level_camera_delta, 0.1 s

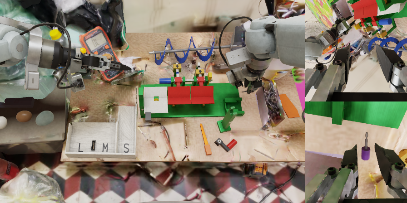R 329 821 449, 17 99 3, -20 0 98, 23. L -81 613 402, 87 49 12, -47 72 50, 35. Camera 844, -1 90 44, 100 1 0

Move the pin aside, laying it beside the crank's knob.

R500508501500500500501 L500500500500500500501
